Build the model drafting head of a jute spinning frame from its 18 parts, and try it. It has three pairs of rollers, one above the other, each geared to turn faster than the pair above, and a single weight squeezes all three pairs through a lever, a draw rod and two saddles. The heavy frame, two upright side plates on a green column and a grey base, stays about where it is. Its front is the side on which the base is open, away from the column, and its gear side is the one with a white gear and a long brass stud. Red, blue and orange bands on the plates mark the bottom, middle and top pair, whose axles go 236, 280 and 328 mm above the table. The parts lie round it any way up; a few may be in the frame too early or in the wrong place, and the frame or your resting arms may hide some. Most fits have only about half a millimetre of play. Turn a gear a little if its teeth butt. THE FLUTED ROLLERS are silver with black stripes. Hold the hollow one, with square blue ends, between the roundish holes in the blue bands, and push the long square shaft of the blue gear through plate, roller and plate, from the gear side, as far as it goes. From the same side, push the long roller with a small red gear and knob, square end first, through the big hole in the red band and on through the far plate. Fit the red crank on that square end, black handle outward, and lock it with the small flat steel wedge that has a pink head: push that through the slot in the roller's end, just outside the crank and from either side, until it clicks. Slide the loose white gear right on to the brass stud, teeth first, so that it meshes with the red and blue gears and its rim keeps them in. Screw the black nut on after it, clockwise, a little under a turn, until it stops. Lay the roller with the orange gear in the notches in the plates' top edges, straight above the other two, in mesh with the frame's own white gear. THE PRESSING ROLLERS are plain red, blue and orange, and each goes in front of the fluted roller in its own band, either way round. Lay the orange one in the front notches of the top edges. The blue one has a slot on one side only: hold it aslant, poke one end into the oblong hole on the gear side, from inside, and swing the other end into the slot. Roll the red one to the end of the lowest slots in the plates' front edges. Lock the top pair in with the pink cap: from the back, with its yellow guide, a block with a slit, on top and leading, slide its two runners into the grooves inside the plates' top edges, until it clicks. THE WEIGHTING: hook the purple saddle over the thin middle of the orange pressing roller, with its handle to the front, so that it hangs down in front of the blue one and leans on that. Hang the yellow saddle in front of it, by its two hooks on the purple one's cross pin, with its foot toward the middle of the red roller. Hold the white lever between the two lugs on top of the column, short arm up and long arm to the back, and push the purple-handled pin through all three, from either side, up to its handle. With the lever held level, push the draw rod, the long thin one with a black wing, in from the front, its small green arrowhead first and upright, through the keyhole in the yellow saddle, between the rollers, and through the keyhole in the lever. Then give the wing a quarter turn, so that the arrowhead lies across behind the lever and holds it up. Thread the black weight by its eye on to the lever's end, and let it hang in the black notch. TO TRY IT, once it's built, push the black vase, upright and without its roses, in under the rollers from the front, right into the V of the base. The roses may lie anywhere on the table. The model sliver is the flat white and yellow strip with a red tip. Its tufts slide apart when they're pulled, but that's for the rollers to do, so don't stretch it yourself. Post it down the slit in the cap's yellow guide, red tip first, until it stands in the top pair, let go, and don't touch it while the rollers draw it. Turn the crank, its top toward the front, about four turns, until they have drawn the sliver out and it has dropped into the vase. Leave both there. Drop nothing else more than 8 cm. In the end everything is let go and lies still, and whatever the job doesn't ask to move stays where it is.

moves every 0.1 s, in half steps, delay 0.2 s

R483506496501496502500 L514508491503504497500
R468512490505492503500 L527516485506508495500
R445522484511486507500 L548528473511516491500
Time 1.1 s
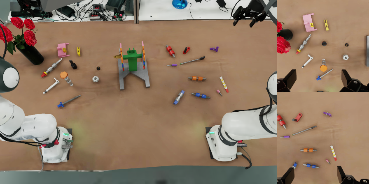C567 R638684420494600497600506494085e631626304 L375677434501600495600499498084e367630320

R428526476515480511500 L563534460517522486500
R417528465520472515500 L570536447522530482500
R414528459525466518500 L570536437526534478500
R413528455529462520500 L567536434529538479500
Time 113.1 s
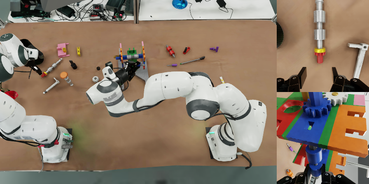C567 R499722388567526570503405532026e561670316 L322775408498600498578500437050e358632326

R496500495
R497498497
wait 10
R494498499
R491498502
R491500502
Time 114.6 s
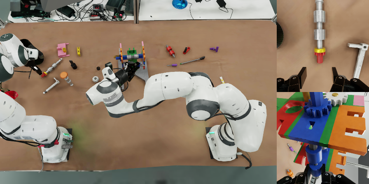C567 R499722387566526570503405532026e561670316 L322775408499600498578500437050e358632326

R491500502
R491500502
R491500502
R491500502
R493498501
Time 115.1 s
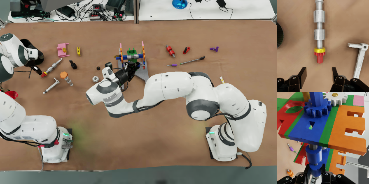C567 R499722387566526570503405532026e561670316 L322775408499600498578500437050e358632326

R496498501
R498496501
R501496502
R504496502
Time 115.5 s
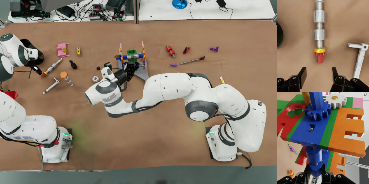C567 R498722387566527570504405532026e560671316 L322775408499600498578500437050e358632326

R504496502
R504496502
R504496502
R504496502
R500496503
R495496504
R495496504
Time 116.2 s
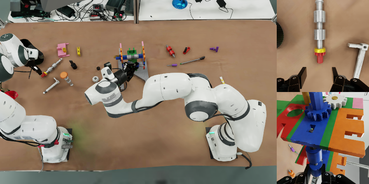C567 R498722387567527570504405532026e560672316 L322775408498600498578500437050e358632326

R495498504
R495498504
R497498505
R497498505
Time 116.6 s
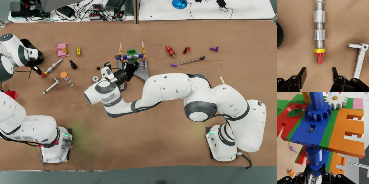C567 R498722387567527569504406533026e560672316 L322775408498600498578500437050e358632326

R497498505
R497498505
R497498505
R497498505
R497498505
R495498504
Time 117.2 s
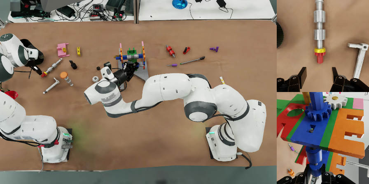C567 R498722387567526569503406533026e559672316 L322775408498600498578500437050e358632326

R497498503
hold
hold
R498500504500494500490
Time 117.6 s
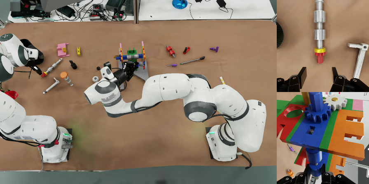C567 R497722388567526570503405532026e559673316 L322775408498600498578500437050e358632326

R498500507500490500490
R499500511500486500490
R499500514500480500490
R498500517500476503490
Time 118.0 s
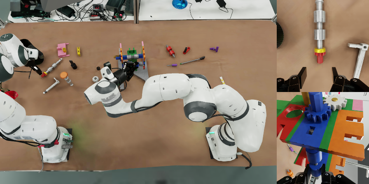C567 R497722388567525570502405532026e560672316 L322775408498600498578500437050e358632326

R498502520498474504490
R497504521498474507490
R497504521499472508490
R497506518498472510490
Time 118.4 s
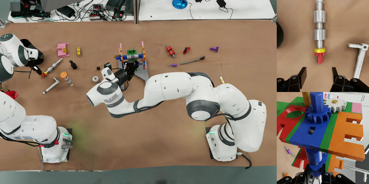C567 R497721390562524574498405532026e562668316 L322775408498600498578500437050e358632326

R496506517499472511490
R496506517499472511490
R494506518500472513490
R494506518502474512490
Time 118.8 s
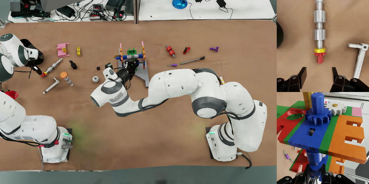C567 R498722392556526579497406533026e566662317 L322775408498600498578500437050e358632326

R496504517500474513490
R496504511502478512490
R495502507501482510490
R495500504501486510490
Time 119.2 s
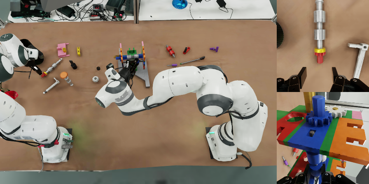C567 R498723394549526583496406532026e570658318 L322775408498600498578500437050e358632326

R496500501499490508490
R497500500499492508490
R497500500499492508518
R497500500499492508518
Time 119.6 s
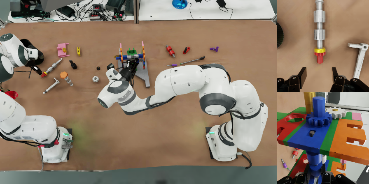C567 R497723395547526584495405532026e571656318 L322775408498600498578500437050e358632326

R497500500499492508518
R500502497499494508513
R506506495498496507500
R512508495499498506500
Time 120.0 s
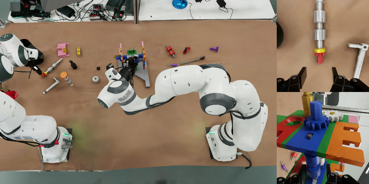C567 R496722395544526586496405531044e571656318 L322775408498600498578500437050e358632326

R513512497
R515514496
R515514496
R515514496
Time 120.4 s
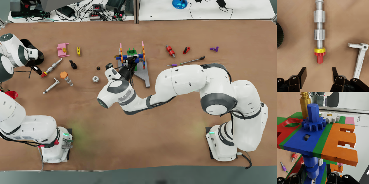C567 R495721395544527586496405531044e572655318 L322775408498600498578500437050e358632326

R515514496
R513514497
R513510497
R512506498
R507502499
R506502498
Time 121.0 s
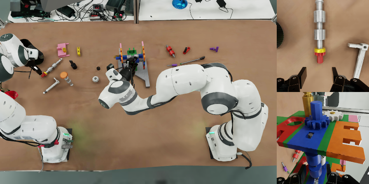C567 R496722395543527586497405531044e572655318 L322775408498600498578500437050e358632326

R503502497
R503504497
R503504497
R504504499
R504504499
R504502499
R504502499
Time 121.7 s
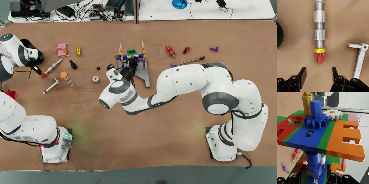C567 R497722395543527586497405531044e573654318 L322775408498600498578500437050e358632326

hold
hold
hold
hold
hold
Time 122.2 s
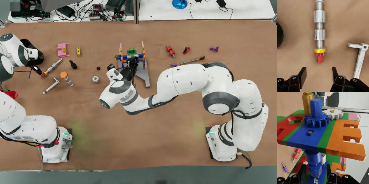C567 R497722395543527586498405531044e573654318 L322775408498600498578500437050e358632326

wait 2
L500520503498500494500
L498542504494500489500
L497560505493498485500
L492570506490498485500
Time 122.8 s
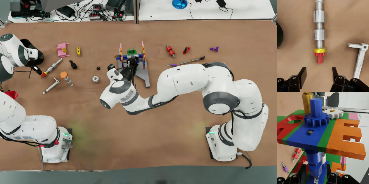C567 R497722395543527586498405531044e573654318 L322775408500600498578499437050e358633327

L490568513490498488500
L493562516492498494500
L497552518493498495500
L501542517
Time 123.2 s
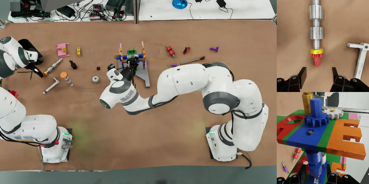C567 R497722395543527586498405531044e573654318 L321783406506600495578492437050e357636332

L500536516
L497532515
L496532514
L496534514
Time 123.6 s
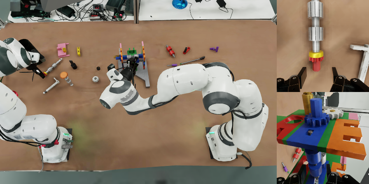C567 R497723395543528586498405531044e573654318 L322787407507600493578490438050e356638336

L496530514
L496526514
L496522514
L497518515
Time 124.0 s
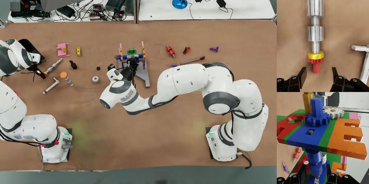C567 R497723395543528586498405532044e573654318 L322789406507600493578490438050e356639337

L496516514
L496512511
L498510510
L499508508
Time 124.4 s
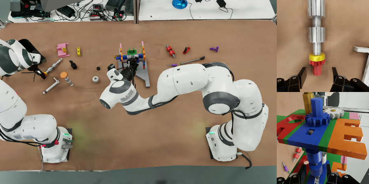C567 R497723395543528586498405532044e573654318 L322790407507600493578490438050e356640339

L498508507
L498508507
L498508507
L498508507
L499510508
L498508507
L499508506
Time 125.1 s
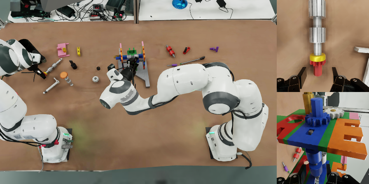C567 R497723395543528586498405532044e573654318 L322790408507600493578490438050e356640339

L500506503
L500504503
hold
hold
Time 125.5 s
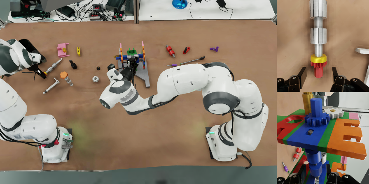C567 R497723395543528586498405532044e573654318 L322791408507599493578490438050e355641340

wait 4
L500502500500500500460
L500500500500500500460
L500500500500500500460
L500498500500500500467
L500498500500500500481
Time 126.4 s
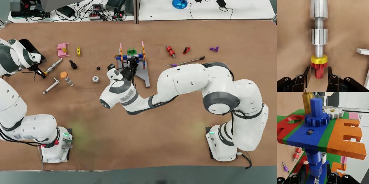C567 R497723395543528586498405532044e573654318 L322792408507599493578490438018e355641340

L500498500500500500482
L500498500500500500482
L500498500500500500482
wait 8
R493496488
R488492476
R482490466
R480486457
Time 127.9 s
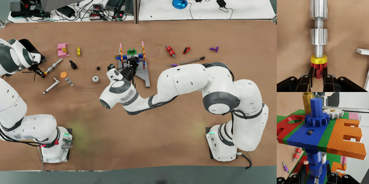C567 R497722394543528586498405532044e573654317 L322792409507599493578490438017e355641340

R480482451
R481480449499502498500
R486468452489504509500
R491456455481506521500
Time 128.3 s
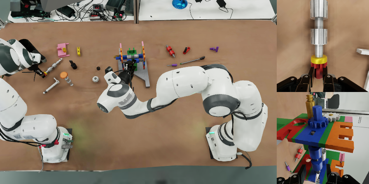C567 R493720388541529586499405532044e573653315 L322792409507599493578490438017e355641340

R502438462475506529500
R510426468471506537500
R515426474469504541500
R521432478469504541500
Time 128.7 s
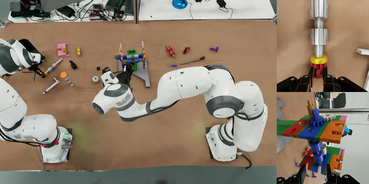C567 R491715380539544581512411543044e576649313 L322792409507599493578490438017e355641340

R526442478471504540500
R532452476472504539500
R534460475474504537500
R537462472474504537500
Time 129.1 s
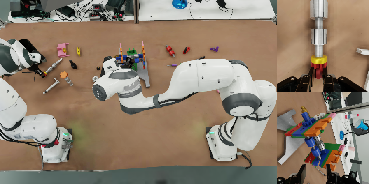C567 R491705377529566569533425558044e587641312 L322792409507599493578490438017e355641340

R538464471474504537500
R543466470474504537500
R545468470475502536500
R548470468475502536500
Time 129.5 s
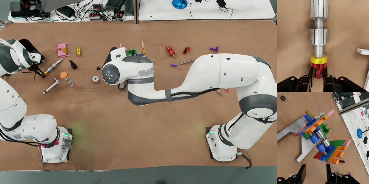C567 R493699372514582556550446567044e599633308 L322792409507599493578490438017e355641340

R550470466477502532500
R552472465480502529500
R545482479488500517500
R538494489496498508500
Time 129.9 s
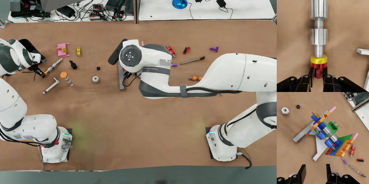C567 R496693366498591542561468572044e609629300 L322792409507599493578490438017e355641340

R529504497
R520510502
R518510506
R518508506
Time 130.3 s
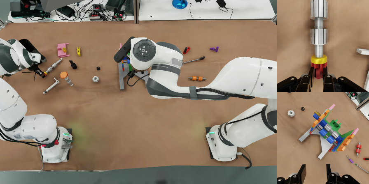C567 R498691364493591540563473573044e614627295 L322792409507599493578490438017e355641340

R518506506
R518506506
R518504506
R518504506
R517504504
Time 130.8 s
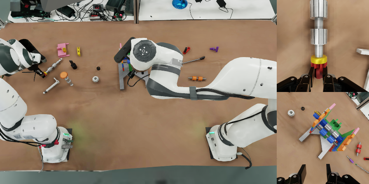C567 R498692364493592540563473573044e614627295 L322792408507599493578490438017e355641340

R513502503
R513500503
R513500503
R513500503
R513500503
R513500503
R511500501
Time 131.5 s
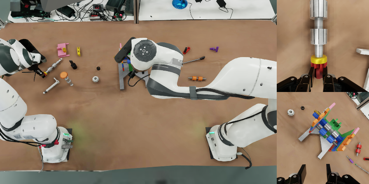C567 R499692365494592540562473573044e615627295 L322791408507599493578490438017e355641340

R508500501
R504500499
hold
hold
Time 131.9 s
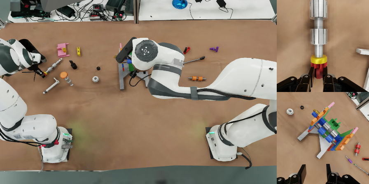C567 R500692365494591540562472573044e615627294 L322791408507599493578490438017e355641340

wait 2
L500488497
L500474497
L500460497
L499448498
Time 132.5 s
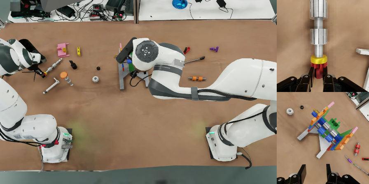C567 R500692365494591540562472573044e616627294 L322791409508599493578490438017e356640339

L502436499
L507428502
L523412512
L538398521
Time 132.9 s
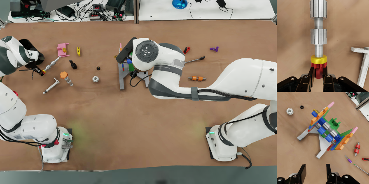C567 R500692365494591540562472573044e616627294 L322782409509599493578489438017e356637334

L565394534
L584392545
L591414547505504506490
L590436545510506509490
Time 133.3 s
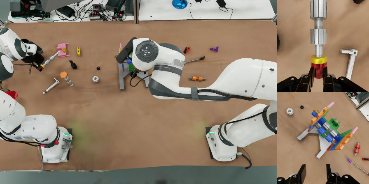C567 R500692365494591540562472573044e616627294 L329767412509599493578489438017e359632325

L584454542513508513490
L559476527510506509490
L560482525516508513490
L564484527523508515490
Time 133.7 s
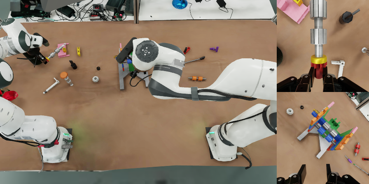C567 R500692365494591540562472573044e616627294 L343757418506600497576494435017e362630319

L573484528527510517490
L590482527533514517490
L597482523537516519490
L578486516531512516490
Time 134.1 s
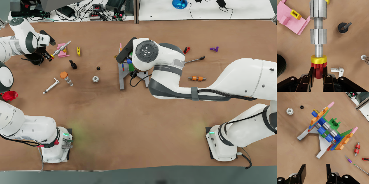C567 R500692365494591540562472573044e616627294 L351755422499600507573506432017e364628315

L580488512534514516490
L580488512537516516490
L590488511544520518490
L600490508545522517490
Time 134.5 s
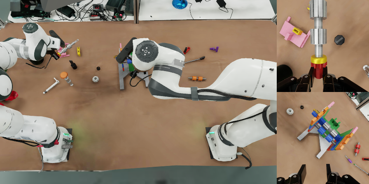C567 R500693365494591540562472574044e615627294 L362753425489597524566525429017e365627309

L599492501544522515490
L585492499540520514490
L562492500530516508490
L564490499530516508490
